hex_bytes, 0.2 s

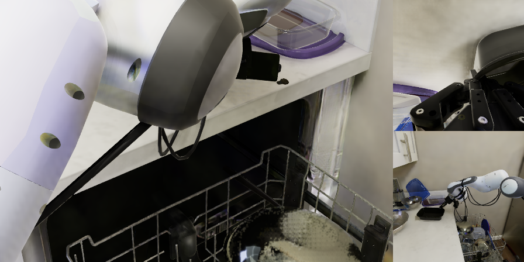R -7 526 998, -35 69 63, -93 -21 -29, 5. Camera 568, 0 57 82, 100 0 0

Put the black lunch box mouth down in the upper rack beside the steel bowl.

75E8176E57F280192BFF3
